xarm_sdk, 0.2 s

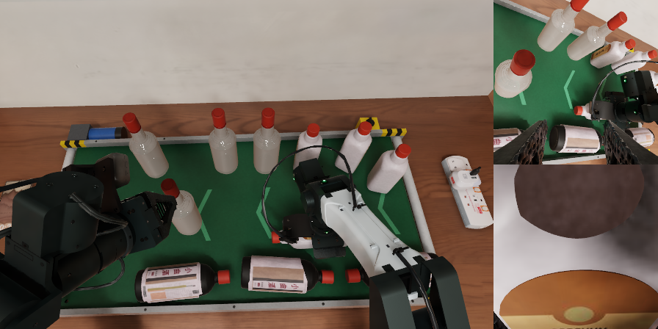R 303 -212 66, 0 -22 -98, 100 5 -1, 90. L 261 104 378, 65 -36 -67, 5 -86 51, 44. Camera 78 -37 843, 48 1 -88, -1 -100 -2
right.set_servo_cartesian([303.1, -212.4, 66.0, -179.7, 12.5, 92.7])
right.set_gripper_position(804)
left.set_servo_cartesian([260.9, 104.2, 378.3, 142.6, -32.3, 25.5])
left.set_gripper_position(389)

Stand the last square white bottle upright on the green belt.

right.set_servo_cartesian([303.2, -212.5, 66.1, -179.7, 12.4, 92.5])
right.set_gripper_position(446)
left.set_servo_cartesian([260.9, 104.3, 378.4, 142.5, -32.4, 25.6])
left.set_gripper_position(394)
